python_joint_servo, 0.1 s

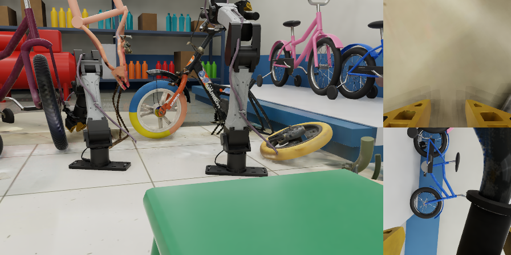R joints 17 82 106 -29 65 -90, 360 -275 513, 68 -73 -4, 10 3 99, 85. L joints 29 127 96 -37 -15 -26, 422 518 32, 19 42 -89, 86 -51 -6, 30. Camera -1040 -187 361, 97 10 -20, 10 -99 1
right.servo_j([0.305, 1.436, 1.843, -0.509, 1.128, -1.576])
right.gripper.move(0.085)
left.servo_j([0.514, 2.214, 1.674, -0.643, -0.268, -0.453])
left.gripper.move(0.030)

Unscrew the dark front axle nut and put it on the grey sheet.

right.servo_j([0.312, 1.399, 1.849, -0.475, 1.120, -1.605])
right.gripper.move(0.088)
left.servo_j([0.480, 2.020, 1.515, -0.576, -0.214, -0.359])
left.gripper.move(0.031)
